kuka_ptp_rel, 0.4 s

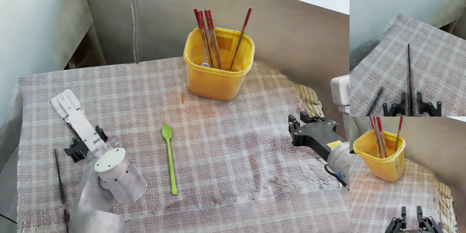R joints -1 66 -26 -129 79 22 -39, 437 -239 159, 81 15 -57, 15 -99 -4, 19. L joints -12 3 21 -92 -48 32 70, 513 214 36, 63 39 -67, 53 -85 0, 20. Camera 140 52 853, 44 -6 -90, -14 -99 0

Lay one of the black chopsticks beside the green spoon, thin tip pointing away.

R: GRIP(19.8)
L: PTP_REL {A1 -0.35, A2 0.49, A3 0.26, A4 3.28, A5 0.70, A6 -2.38, A7 -2.51}
L: GRIP(21.2)
